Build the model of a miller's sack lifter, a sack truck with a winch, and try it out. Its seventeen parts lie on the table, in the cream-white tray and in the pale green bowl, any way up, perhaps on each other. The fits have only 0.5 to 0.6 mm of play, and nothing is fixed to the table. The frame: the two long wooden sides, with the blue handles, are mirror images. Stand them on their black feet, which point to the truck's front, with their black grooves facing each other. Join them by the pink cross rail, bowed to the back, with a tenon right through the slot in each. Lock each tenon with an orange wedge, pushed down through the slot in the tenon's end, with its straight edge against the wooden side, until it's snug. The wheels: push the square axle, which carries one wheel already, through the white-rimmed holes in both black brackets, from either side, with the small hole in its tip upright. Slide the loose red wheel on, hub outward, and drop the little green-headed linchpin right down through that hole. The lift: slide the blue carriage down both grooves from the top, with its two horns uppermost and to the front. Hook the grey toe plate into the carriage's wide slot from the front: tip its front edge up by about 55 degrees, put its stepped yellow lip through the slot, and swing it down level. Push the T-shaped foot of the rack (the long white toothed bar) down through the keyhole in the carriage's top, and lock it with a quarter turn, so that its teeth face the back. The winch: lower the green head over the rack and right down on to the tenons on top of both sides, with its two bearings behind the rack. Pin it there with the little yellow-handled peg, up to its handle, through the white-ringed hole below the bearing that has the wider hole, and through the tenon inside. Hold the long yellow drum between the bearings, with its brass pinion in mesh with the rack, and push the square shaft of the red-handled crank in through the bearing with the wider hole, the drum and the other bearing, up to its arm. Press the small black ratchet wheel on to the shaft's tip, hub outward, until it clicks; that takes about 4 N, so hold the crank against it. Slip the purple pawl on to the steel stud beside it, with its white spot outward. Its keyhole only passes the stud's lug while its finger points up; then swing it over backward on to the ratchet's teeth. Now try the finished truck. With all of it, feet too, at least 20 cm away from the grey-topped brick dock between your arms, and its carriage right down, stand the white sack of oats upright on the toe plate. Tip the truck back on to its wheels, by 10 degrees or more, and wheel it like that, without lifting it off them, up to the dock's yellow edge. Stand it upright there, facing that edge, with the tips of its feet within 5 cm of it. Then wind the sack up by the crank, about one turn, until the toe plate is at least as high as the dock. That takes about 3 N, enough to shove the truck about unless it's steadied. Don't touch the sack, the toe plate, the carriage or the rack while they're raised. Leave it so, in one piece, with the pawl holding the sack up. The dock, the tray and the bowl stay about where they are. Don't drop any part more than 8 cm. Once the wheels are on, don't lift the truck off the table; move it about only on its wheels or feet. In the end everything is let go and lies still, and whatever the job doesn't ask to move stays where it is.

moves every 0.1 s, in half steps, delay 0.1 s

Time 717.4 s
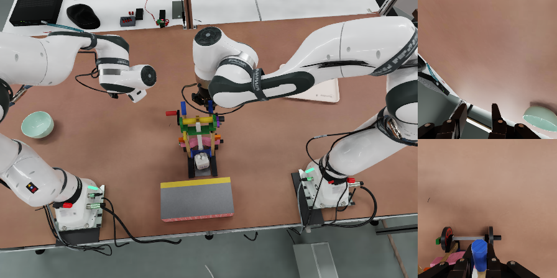C565 R501701376502600503600498509019e606596331 L385716416430561536492543410036e374597322

R502508498 L447480459523438488500
R502508498 L454478456523438488500
R502508498 L456476452523438490500
R502508498 L462476448523438490500
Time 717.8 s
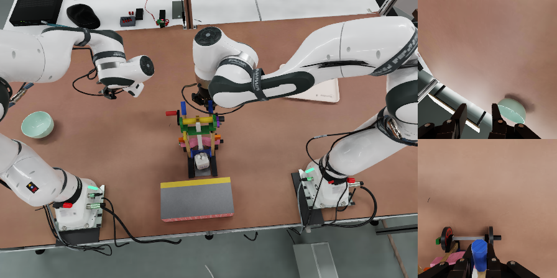C565 R501701376502600503600498509019e606596331 L378715410424562519521551417036e374597323

R502508498 L467474447525438490500
R502508498 L473474445525436490500
R502508498 L477472444523436490500
R502508498 L485470442523436492500
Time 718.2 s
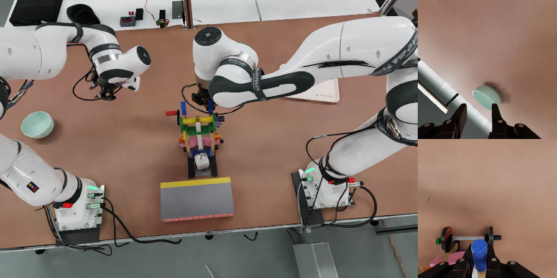C565 R501701376502600503600498509019e606596331 L375714402424565501547557432036e373597323

R502508498 L489470441523436492500
R502508498 L499470442523436492500
R502508498 L503470442521436492500
R502508498 L511468443521436494500
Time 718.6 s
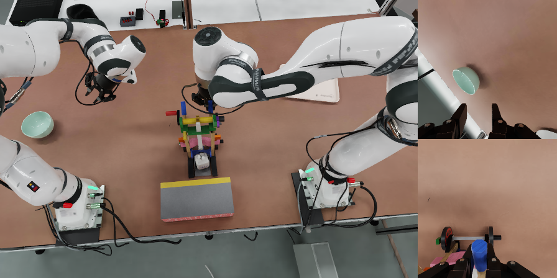C565 R501701376502600503600498509019e606596331 L375711394429568484567559455036e372596322

R502508498 L515468443519436494500
R502508498 L525466446519434494500
R502508498 L529464448517434493500
R502508498 L537462451517434493500
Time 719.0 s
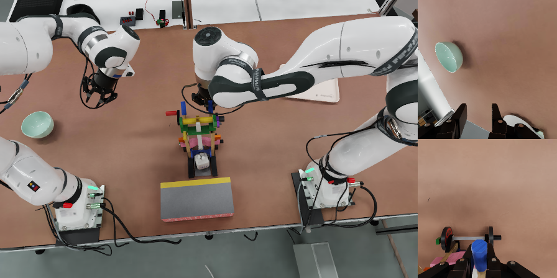C565 R501701376502600503600498509019e606596331 L379709386439573468579558483036e370596320

R502508498 L540460453517434493500
R502508498 L548456458514434495500
R502508498 L554454461512434495500
R502508498 L559450465510432495500
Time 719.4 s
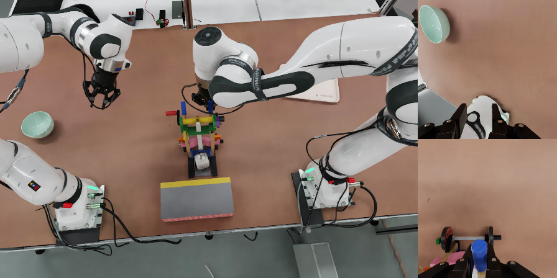C565 R501701376502600503600498509019e606596331 L388705379455577455583555512036e368595319

R502508498 L563448470511432493500
R502508498 L569442474509432493500
R502508498 L572438476509432493500
R502508498 L578432481507432493500
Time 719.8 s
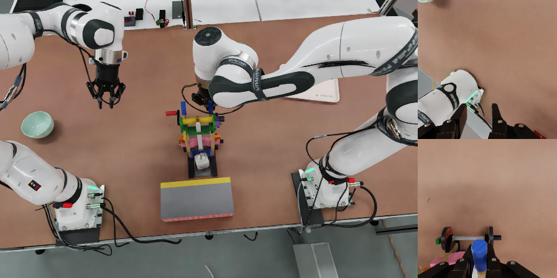C565 R501701376502600503600498509019e606596331 L400699375475581447577550540036e366595316

R502508498 L580430485505434492500
R502508498 L583424489503434492500
R502508498 L585422494501434492500
R502508498 L589418498499432492500
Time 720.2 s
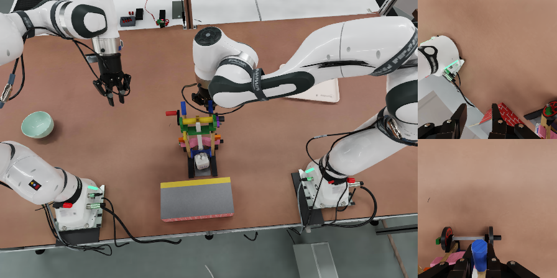C565 R501701376502600503600498509019e606596331 L415689374498583444564544563036e363594313

R502508498 L590416502497432492500
R502508498 L594418506497432494500
R502508498 L598420509497432494500
R502508498 L602428507494432495500
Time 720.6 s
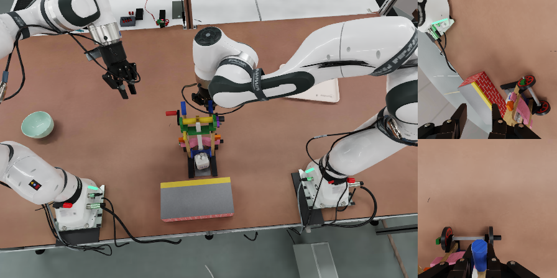C565 R501701376502600503600498509019e606596331 L431677375521581445544542580036e362594310

R502508498 L604436503492434497500
R502508498 L607468490490436505500e505498462
R502508498 L608498480487436513500e511498467
R502508498 L588550460488448523500
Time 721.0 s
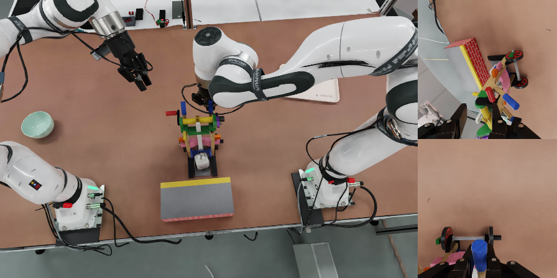C565 R501701376502600503600498509019e606596331 L449668376540578452519545588036e361594308

R502508498 L565590446487458531500
R502508498 L539596447490472523500
R502508498 L526586456493480515500
R502508498 L510556475495486508500
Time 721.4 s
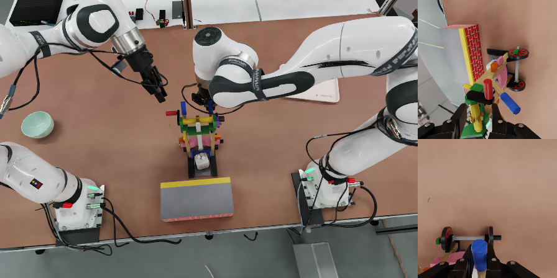C565 R501701376502600503600498509019e606596331 L461678369539580455499549587036e364594306

R502508498 L501532486497488506500
R502508498 L499514494498490504500
R502508498 L498508496498492504500
R502508498 L498506496498492504500
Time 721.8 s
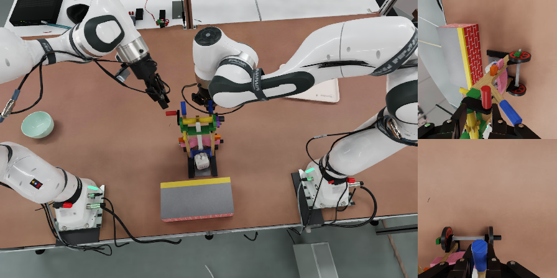C565 R501701376502600503600498509019e606596331 L462683367539580455497550586036e365594306

R502508498 L498506496498492504500
R502508498 L498506496500492504500
R502508498 L496506496
R502508498 L496502498
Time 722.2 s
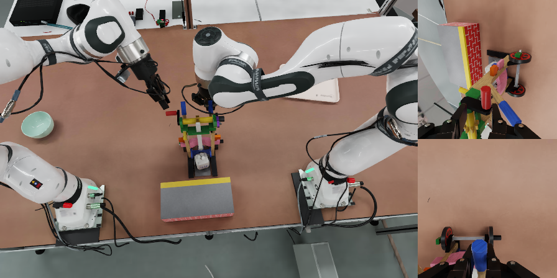C565 R501701376502600503600498509019e606596331 L462683367539581455494551586036e365594306

R502508498 L494498497
R502508498 L494496499
R502508498 L494494499
R502508498 L494496499
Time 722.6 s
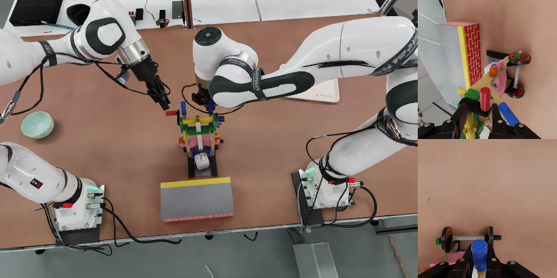C565 R501701376502600503600498509019e606596331 L462684367539581456492551586036e365594306

R502508498 L496496498
R502508498
R502508498
R502508498
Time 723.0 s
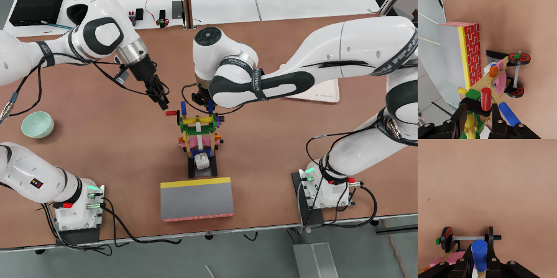C565 R501701376502600503600498509019e606596331 L461683366539581456492550586036e364594305

R502508498
R502508498
R502508498 L504512498
R502508498 L507522495
R502508498 L511532491
R502508498 L513538491
R502508498 L515538491
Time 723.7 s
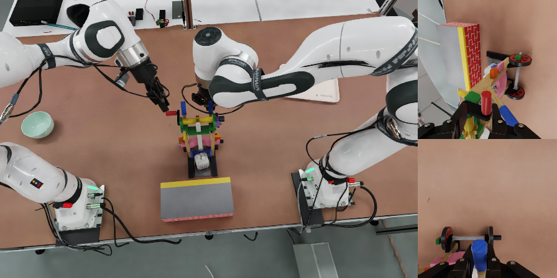C565 R501701376502600503600498509019e606596331 L461686365539581456491550586036e364594304

R502508498 L514534495
R502508498 L514530497
R502508498 L514522501
R502508498 L514522501498506498500
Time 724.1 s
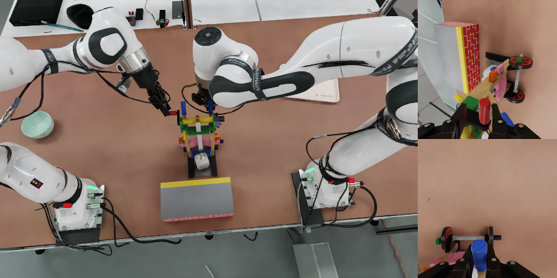C565 R501701376502600503600498509019e606596331 L462689363539581457490550586036e365594304

R502508498 L516524501498506496500
R502508498 L518528500498506496500
R502508498 L518530500500506498500
R502508498 L516524499
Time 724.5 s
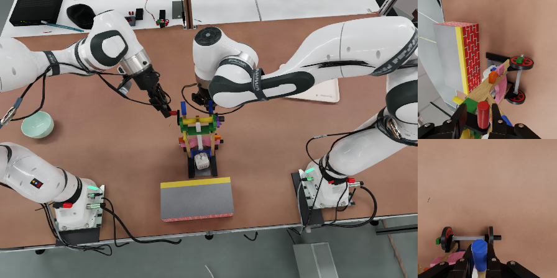C565 R501701376502600503600498509019e606596331 L462691363539581456490551585036e365594305

R502508498 L516516501
R502508498 L514512503
R502508498 L514510503
R502508498 L514510503
R502508498 L514510503
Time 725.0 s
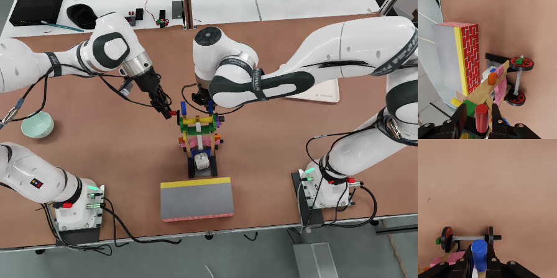C565 R501701376502600503600498509019e606596331 L463693362539581456491551586036e366594305

R502508498 L512510503
R502508498 L510506505
R502508498 L507500507
R502508498 L505496507
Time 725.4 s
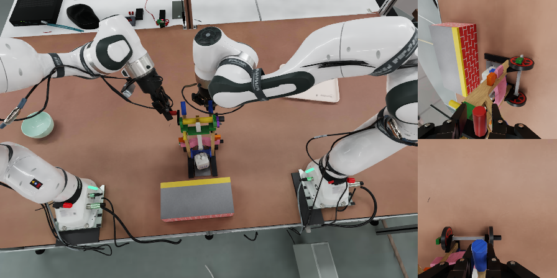C565 R501701376502600503600498509019e606596331 L464695362538581456492550586036e366594307

R502508498 L503492506
R502508498 L500494502
R502508498 L498496500
R502508498 L498498498
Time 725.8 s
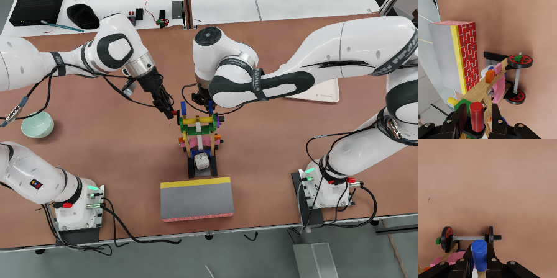C565 R501701376502600503600498509019e606596331 L465694363539581456493550586036e367594308

R502508498 L498498496
R502508498 L498498496
R502508498 L498498496
R502508498 L498498498
R502508498
R502508498
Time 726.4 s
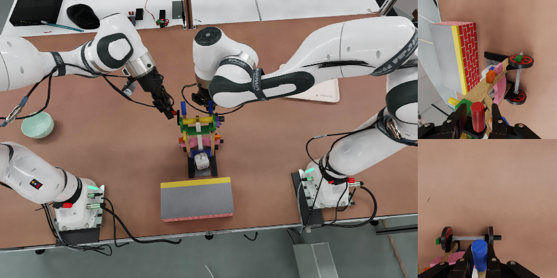C565 R501701376502600503600498509019e606596331 L465694363539581455493551586036e367594308

R502508498 L498500500500500500464
R502508498 L498500500500500500464
R502508498 L498500500500500500466
R502508498 L498500500500500500483
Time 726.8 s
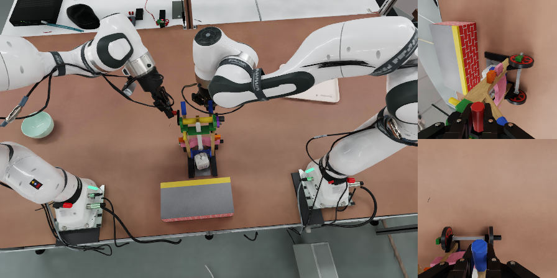C565 R501701376502600503600498509019e606596331 L465694363539581455493551586017e367594308

R502508498 L498500500500500500483
R502508498 L498500500500500500483
R502508498
R502508498
R502508498
R502508498
R502508498
R502508498
R502508498
R502508498
R502508498
R502508498
R502508498
R502508498
R502508498
R502508498
R502508498
R502508498
R502508498
R502508498
R502508498 L498510500
R502508498 L498520498
R502508498 L499530494
R502508498 L501538490
R502508498 L501544484
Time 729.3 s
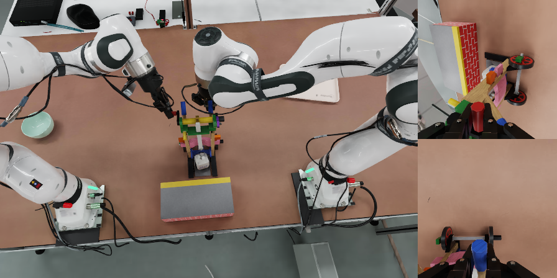C565 R501701376502600503600498509019e606596331 L464695363539580455493551586017e367594308

R504508498 L504548480
R504508500 L504548474
R504508500 L505548468
R504508500 L505542464
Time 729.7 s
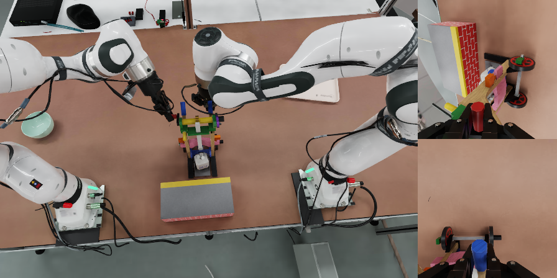C565 R500701376502600503600498509019e606596331 L464698361539580455493552585017e367594308

R504508500 L506538458
R504506500 L506530456
R504506500 L506526454
R504506500 L506518452
